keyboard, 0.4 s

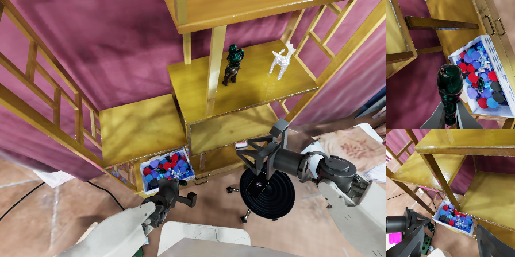R 148 505 206, -73 46 51, 67 32 67, 57. L -73 762 169, 24 75 62, -13 66 -74, 11. Base. Head 6 62. Camera 1099, 0 88 47, 100 0 0

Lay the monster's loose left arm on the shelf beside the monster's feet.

R> a15 f25 s14 k6 q3 j3 L> d22 r41 s2 i4 e6 j1 x5
